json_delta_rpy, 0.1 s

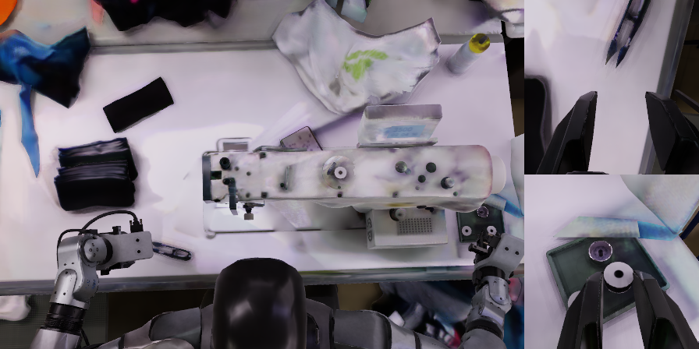R 161 -468 52, 75 -31 -58, -39 -92 -2, 19. L 129 269 99, 2 -26 -97, -99 -13 1, 36. Camera 125 8 1104, 15 0 -99, 0 -100 0

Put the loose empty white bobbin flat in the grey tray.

{"right": {"grip": 0.06}}
